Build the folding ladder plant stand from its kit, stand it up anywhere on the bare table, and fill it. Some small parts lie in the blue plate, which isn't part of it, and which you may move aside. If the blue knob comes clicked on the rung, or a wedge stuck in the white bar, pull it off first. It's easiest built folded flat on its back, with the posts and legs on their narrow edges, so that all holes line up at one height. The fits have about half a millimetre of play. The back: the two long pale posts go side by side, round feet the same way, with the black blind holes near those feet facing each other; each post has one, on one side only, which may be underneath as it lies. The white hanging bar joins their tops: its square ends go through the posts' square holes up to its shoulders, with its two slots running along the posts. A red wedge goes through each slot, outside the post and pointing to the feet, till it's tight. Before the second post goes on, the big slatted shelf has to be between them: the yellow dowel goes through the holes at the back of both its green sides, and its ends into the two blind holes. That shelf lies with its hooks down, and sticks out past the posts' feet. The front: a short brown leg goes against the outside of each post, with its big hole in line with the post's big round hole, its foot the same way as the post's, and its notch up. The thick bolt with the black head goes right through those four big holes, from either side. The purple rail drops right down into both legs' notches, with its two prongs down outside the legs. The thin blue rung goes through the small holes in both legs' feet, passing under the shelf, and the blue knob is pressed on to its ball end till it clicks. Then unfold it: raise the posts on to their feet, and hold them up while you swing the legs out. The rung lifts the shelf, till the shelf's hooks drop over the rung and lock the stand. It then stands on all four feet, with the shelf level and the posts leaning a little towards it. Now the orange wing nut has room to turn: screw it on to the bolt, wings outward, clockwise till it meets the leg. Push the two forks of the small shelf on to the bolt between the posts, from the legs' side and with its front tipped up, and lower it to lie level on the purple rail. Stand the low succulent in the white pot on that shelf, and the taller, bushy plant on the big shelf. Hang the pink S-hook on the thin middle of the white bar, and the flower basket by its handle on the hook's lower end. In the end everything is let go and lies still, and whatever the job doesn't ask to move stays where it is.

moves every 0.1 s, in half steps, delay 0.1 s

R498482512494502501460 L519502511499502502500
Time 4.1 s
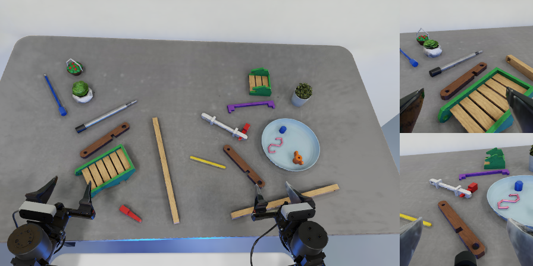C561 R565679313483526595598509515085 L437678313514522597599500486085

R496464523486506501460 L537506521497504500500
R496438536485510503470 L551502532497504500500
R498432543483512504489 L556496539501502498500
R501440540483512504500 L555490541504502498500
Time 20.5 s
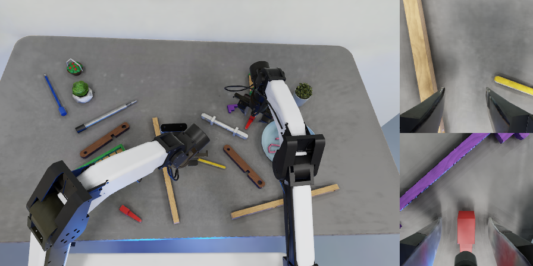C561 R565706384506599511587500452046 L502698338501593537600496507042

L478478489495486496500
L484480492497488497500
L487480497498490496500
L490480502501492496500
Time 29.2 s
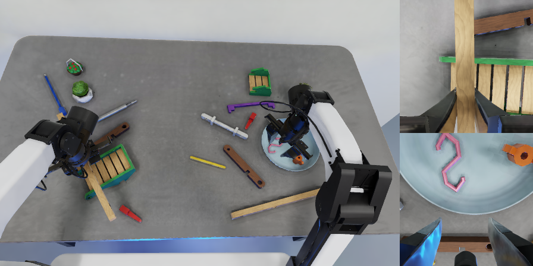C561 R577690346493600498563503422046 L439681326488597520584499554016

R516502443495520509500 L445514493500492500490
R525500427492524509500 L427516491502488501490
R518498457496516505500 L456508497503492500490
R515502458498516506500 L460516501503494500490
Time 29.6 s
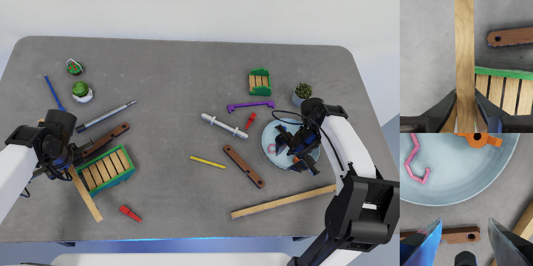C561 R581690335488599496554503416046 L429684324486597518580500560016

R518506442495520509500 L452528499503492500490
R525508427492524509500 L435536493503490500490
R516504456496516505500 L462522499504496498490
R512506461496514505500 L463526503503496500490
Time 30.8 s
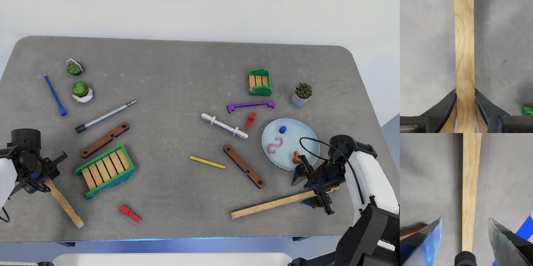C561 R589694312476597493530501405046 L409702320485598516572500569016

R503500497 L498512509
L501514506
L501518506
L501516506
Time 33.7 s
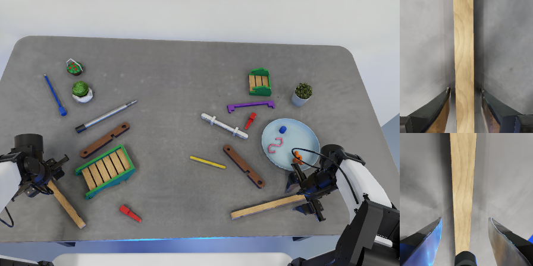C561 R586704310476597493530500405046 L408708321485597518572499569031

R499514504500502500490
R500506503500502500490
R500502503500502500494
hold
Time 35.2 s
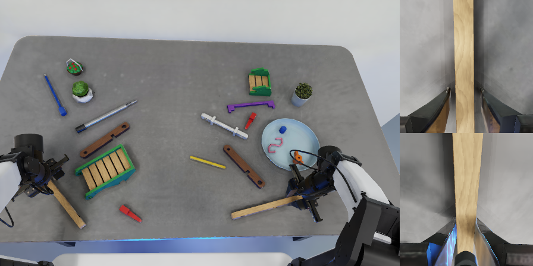C561 R586705310475597494529501404016 L408708321485597518572499569031

R500450497
R498468496
R498486496
R500496497
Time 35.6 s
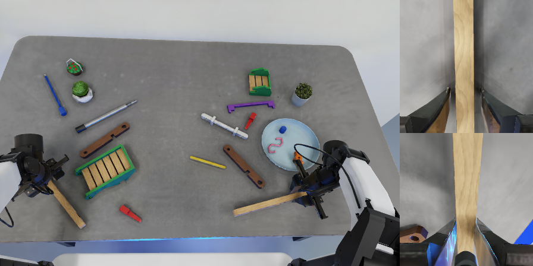C561 R586698311476597494529501404016 L408708321485597518572499569031

hold
hold
R494492501500492500490
R487488503503484500490
R477482502504470498490
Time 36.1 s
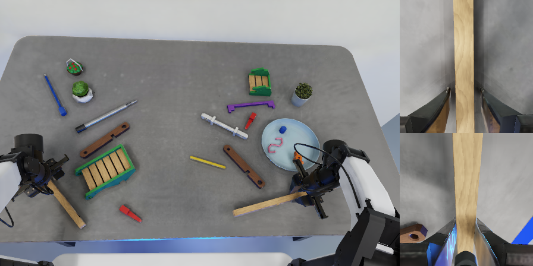C561 R585697311475597493531501405016 L408708321485597518572499569031

R473476504507462498490
R471472504508456496490
R471472504508456496490
R468472504508454496490
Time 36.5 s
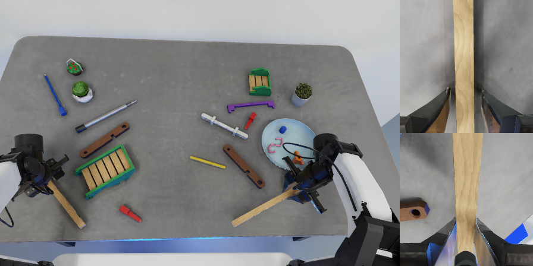C561 R579693312478597492552505415016 L408708321485597518572499569031

R468474504508454496490
R471476504510454498490
R471476504510454498490
R469478506508454496490
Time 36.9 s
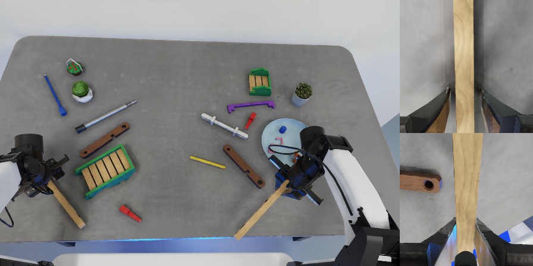C561 R572688312481598492574508433016 L408708321485597518572499569031

R469480506508454496490
R471482507508454496490
R471482507508454496490
R470484508508454496490
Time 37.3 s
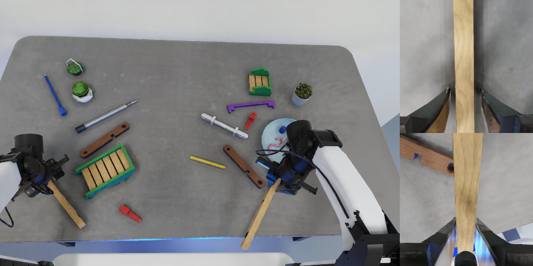C561 R566684313485599492590510457016 L408708321485597518572499569031

R469486506508454496490
R469488506507454498490
R470488508507454498490
R470492508507454498490
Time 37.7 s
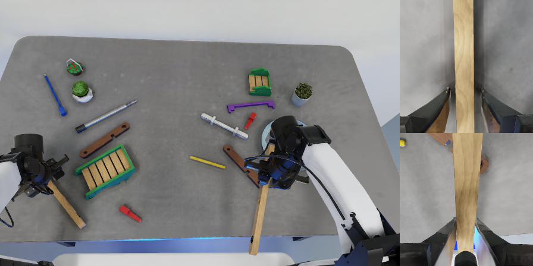C561 R559681314488599493598511484016 L408708321485597518572499569031

R470494508507454498490
R470496508505454497490
R468496510507454495490
R467496509508452496490
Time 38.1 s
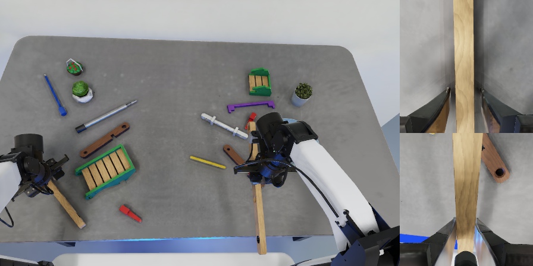C561 R553680314492599494598509516016 L408708321485597518572499569031

R467496509507452498490
R468498510507454498490
R467500511507454498490
R467500511507454498490
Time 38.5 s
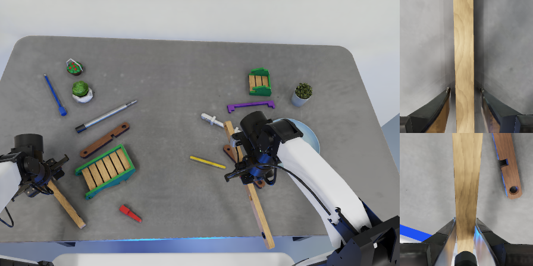C561 R547680315494600495591507540016 L408708321485597518572499569031

R466500513507452498490
R466500513507452498490
R464500512507452498490
R467500511507456498490
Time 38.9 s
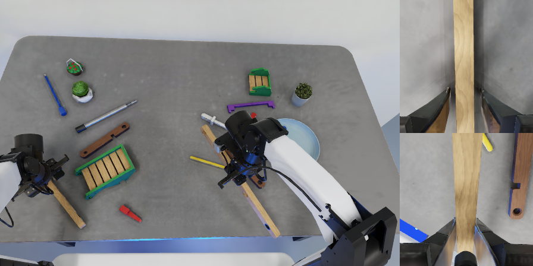C561 R541680316497600497576504565016 L408708321485597518572499569031

R471500510507462498490
R477500509506470499490
R485500508503482500490
R486500507503484500490
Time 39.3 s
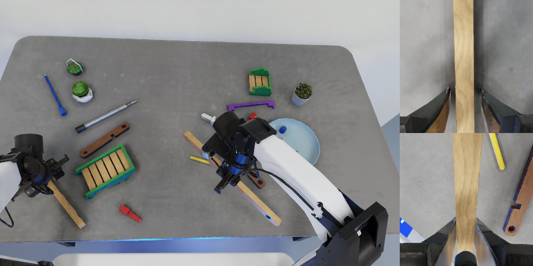C561 R537680316499600499561501580016 L408708321485597518572499569031

R485500506503482500490
R481500507503478500490
R481500507503478500490
R485502506503482500490
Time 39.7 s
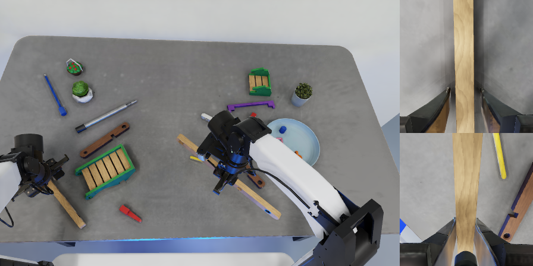C561 R535680317499600500552500586016 L408708321485597518572499569031

R491502505503490500490
R495500506
R496500505
R495500503
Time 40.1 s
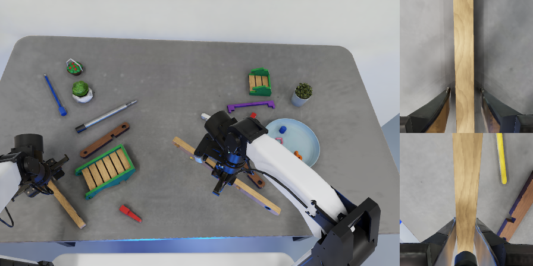C561 R534680317500600501547499588016 L408708321485597518572499569031

R495500503
R495500503
R497502503
R497502503
R497502503
R496502505
R496500505
R497500503
R497500503
R485502506503482500490
R471502510504466498490
R461500509504454498490
R463500510505452497490
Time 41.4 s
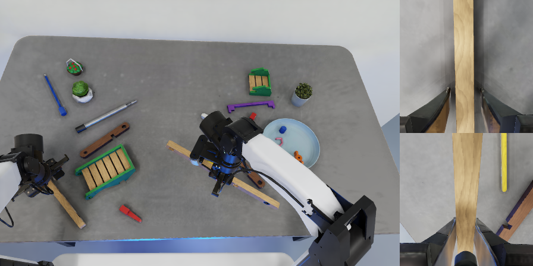C561 R531680318501600502536498593016 L408708321485597518572499569031

R463500510505452497490
R463502510505454497490
R463502510505454497490
R463504510505452497490
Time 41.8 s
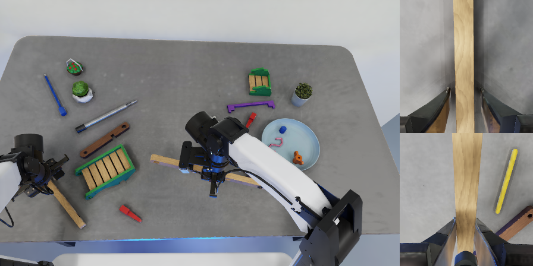C561 R525680319502600505508494600016 L408708321485597518572499569031

R463504510505452497490
R463506510504452495490
R463506510504454495490
R461506509504452495490
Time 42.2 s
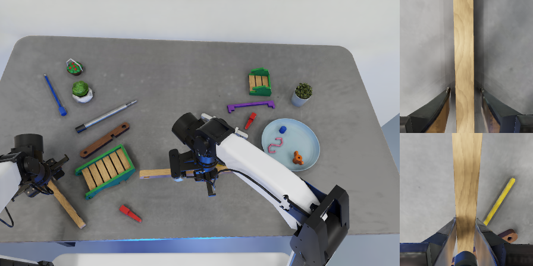C561 R520680320503600509479492597016 L408708321485597518572499569031

R461506509505452497490
R461506509505452497490
R461510512504454495490
R460514511505454494490
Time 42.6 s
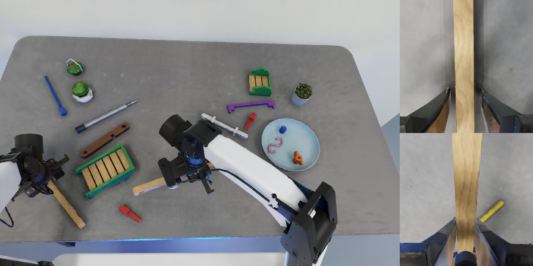C561 R514681322503599512452491587016 L408708321485597518572499569031

R461516509505452494490
R460516508505452494490
R461518509504452495490
R461518509504452495490
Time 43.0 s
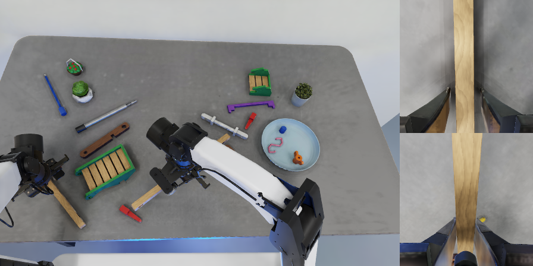C561 R508684324503599515429491570016 L408708321485597518572499569031

R461518509505452494490
R458520509505452494490
R458524509505452494490
R461524509505454494490
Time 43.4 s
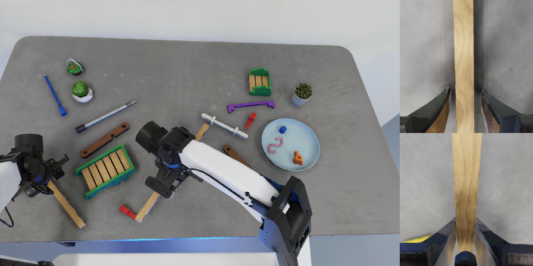C561 R501687325502598519412493547016 L408708321485597518572499569031

R461526509506454492490
R460526508506454492490
R460528508506452492490
R461528509506452492490
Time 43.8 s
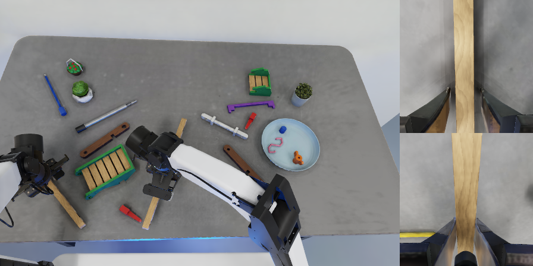C561 R495692327501598522402496521016 L408708321485597518572499569031

R467532509505460494490
R474534507504470495490
R481532505503480497490
R487526503503486497490
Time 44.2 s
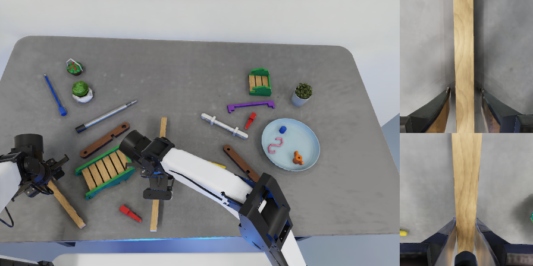C561 R490697329499597525400499499016 L408708321485597518572499569031

R492524501501492498490
R494524501
R496524499
R497524500
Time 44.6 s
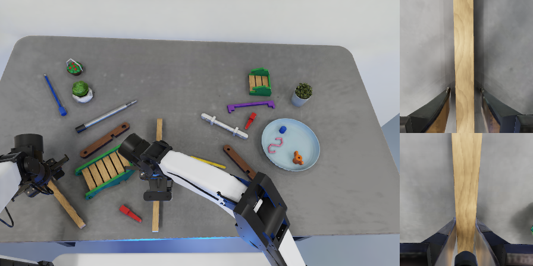C561 R489700329498597525400500495016 L408708321485597518572499569031

R497522500
R497522500
R497516500
R497510500
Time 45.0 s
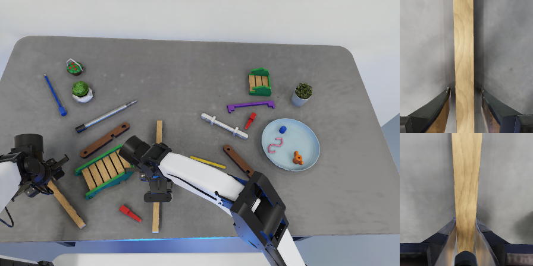C561 R489703329498597525400500495016 L408708321485597518572499569031

R498508499
R498508499
R498506499
R498506499
R498506499
R498506499
R498506499
R498506499
R498506499
R498504499
hold
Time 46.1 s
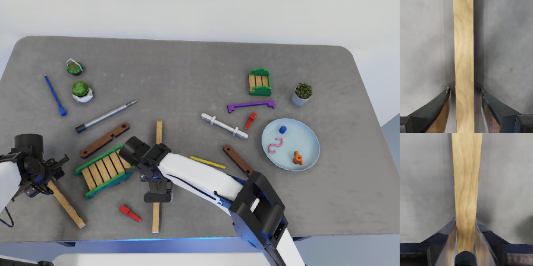C561 R489704329498597525400500494016 L408708321485597518572499569031

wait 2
R500506500
R500510500
R500512500
R500512500
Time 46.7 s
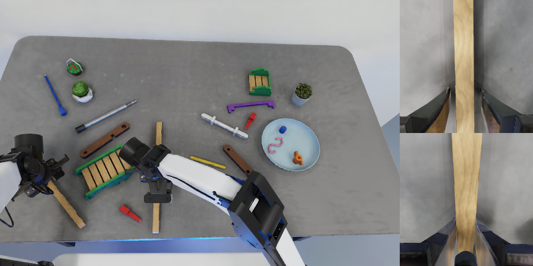C561 R489705329498597525400500494016 L408708321485597518572499569031

R499508502
R499504502
hold
hold
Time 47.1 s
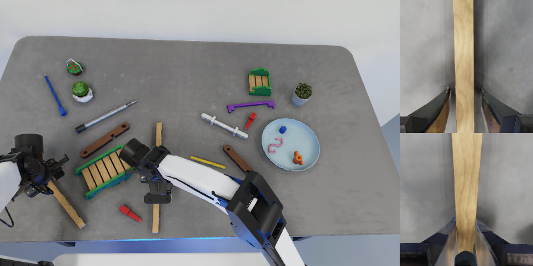C561 R489706329498597526400500494016 L408708321485597518572499569031

hold
R500500500500500500531
R500500500500500500531
R500500500500500500525
R500500500500500500506
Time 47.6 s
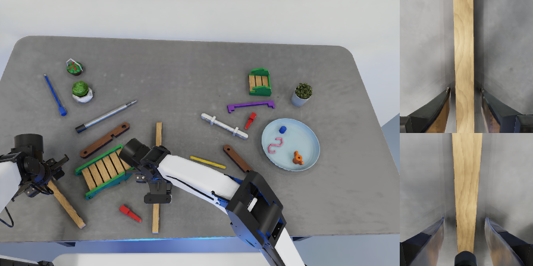C561 R489706329498597526400500494042 L408708321485597518572499569031

R500500500
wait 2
R502482494
R502464488
R503448484
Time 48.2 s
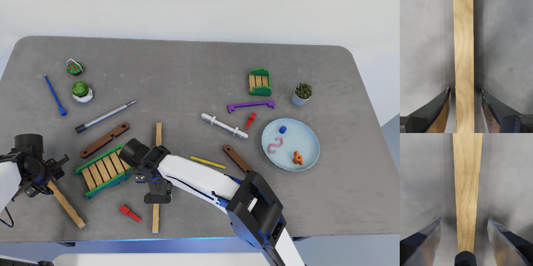C561 R489705329499597526400500494045 L408708321485597518572499569031

R503440484
R507446488499506502494
R512450492497510500494
R525470508496522505500
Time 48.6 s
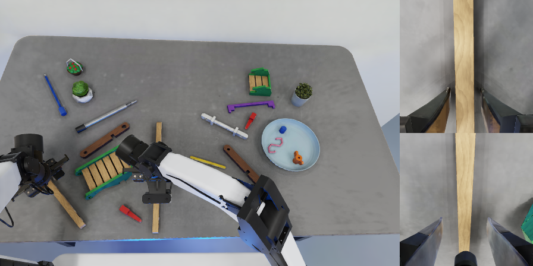C561 R488696327498597526400499494042 L408708321485597518572499569031

R535486521494532508500
R540496531491540511500
R538498529491542514500
R535496527491542514500 L504482495
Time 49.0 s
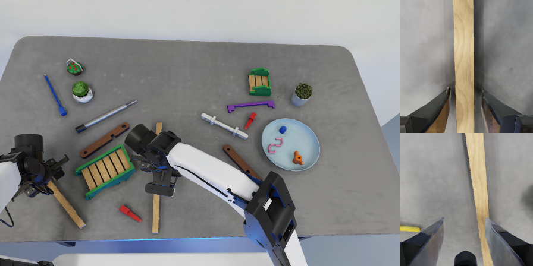C561 R495694331499597523401496514040 L408708321485597518572499569031

R534494528493544515500 L506464492
R535496530491544514500 L508446491
R534496528491544514500 L508440494
R534496528491542514500 L509436492502498501510
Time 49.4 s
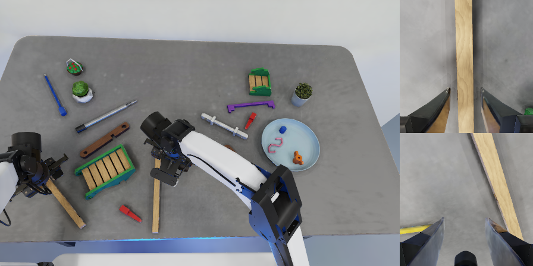C561 R501694337498598519409490539040 L410702320486597518573498569031

R534498528491542514500 L508432491500498503510
R531498526491540514500 L517426496499502502506
R528498523493538512500 L527426499497506500500
R520498517494530510500 L526438501497506500500
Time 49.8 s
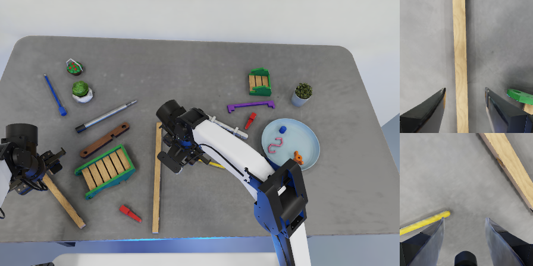C561 R508694342495598517422486561040 L413690319486597518574498568041

R518500515494526510500 L543466502494510501500
R518500515494526510500 L561486504493516499500
R519500518494528510500 L575492508496520499500
R511500512495520506500 L546492507497512500500
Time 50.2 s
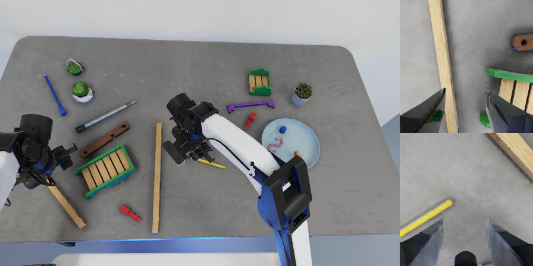C561 R512694346493599515434484574040 L423685319489598515580500560041

R512502510495520506500 L548490509497510500500
R517502511494522508500 L559490510497514500500
R521502518494528510500 L573492512496520499500
R514502512495520509500 L546492507498512499500
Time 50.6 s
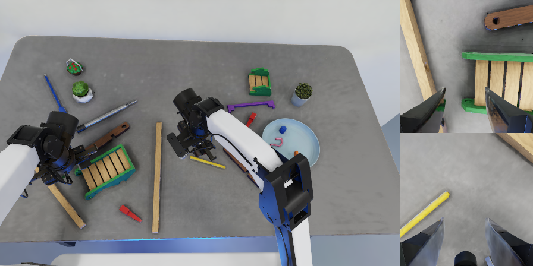C561 R515694349492599514445484582040 L434685321492599512586501551041

R511502512495520509500 L549492507498512499500
R511500515495522509500 L562490510497514497500
R517500520494528510500 L575492513497520497500
R513500513495520506500 L548492509498512499500
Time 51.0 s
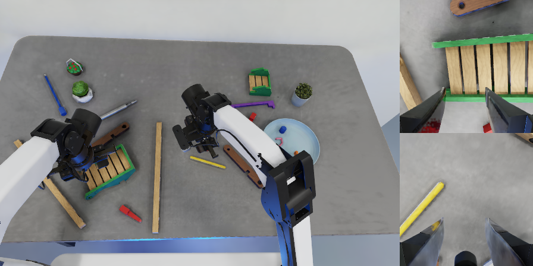C561 R518694352490599514457483589040 L445685322494599510591501542041

R512502510494520508500 L549492507496512499500
R514502512494522508500 L560490509496514499500
R519502518494528510500 L576492509494520498500
R514500512496520507500 L549492507497512497500
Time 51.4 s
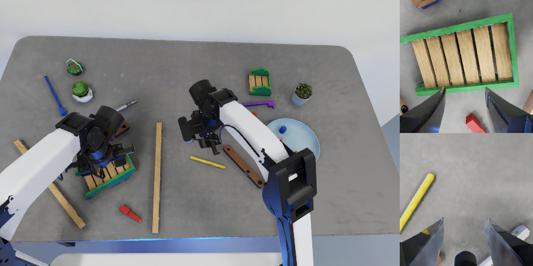C561 R521694355488598513470484594040 L456684323497600507595501532041

R511500512495520509500 L549494507497512497500
R511500515494522510500 L560492509496516499500
R520500520494526510500 L578492510495520496500
R514502512495520506500 L550492505497514497500
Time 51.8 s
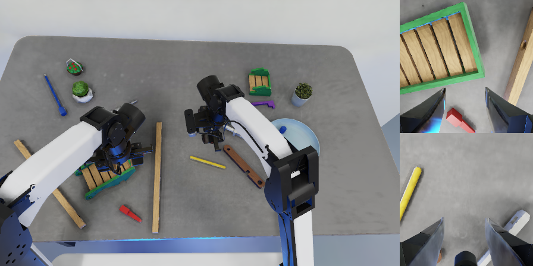C561 R525694358486598512483485597040 L468684325499600504598500522041

R511502512495520506500 L547492506496514499500
R511500515495522509500 L559492508496518499500
R519500518494528510500 L577494507494522498500
R514500512495520509500 L550494503497514497500
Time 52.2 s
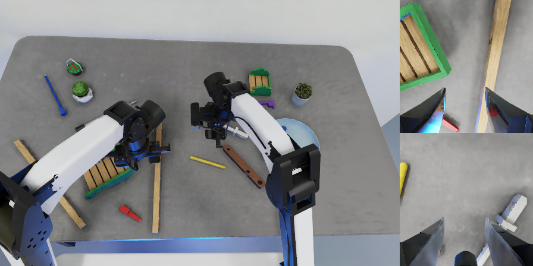C561 R528694361485598512497487599040 L479684326501600501599499512041

R516502516495524509500 L531520503497510500500
R516502518494526510500 L527538505499510502500
R517502520494526510500 L529540506500510500500
R522500521494530510500 L519534505
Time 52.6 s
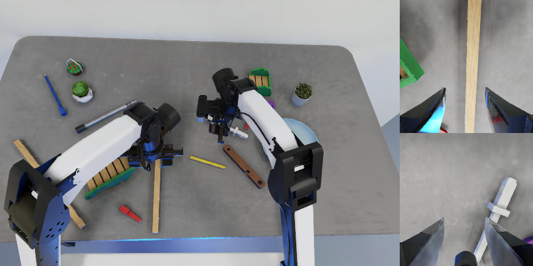C561 R531694365482598512512489599040 L486689326501600497600499505041

R520500520494530510500 L508528506
R519500518494526510500 L503524505
R516500516495524509500 L502510504
R510500513495520509500 L502500504
